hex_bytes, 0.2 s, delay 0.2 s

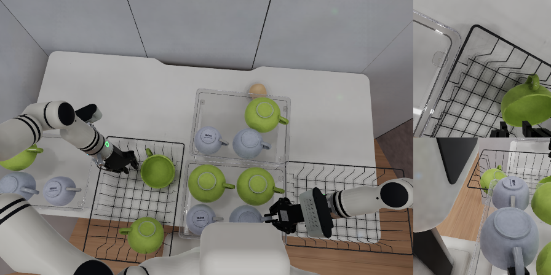R 167 852 34, -64 76 -10, -15 0 99, 10. L -226 900 180, 27 95 -16, 91 -20 37, 26. Camera 1032, 0 96 29, 100 0 0

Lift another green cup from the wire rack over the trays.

7DB7FE8397FF80480AFFF7FD7F49148017F98028E9
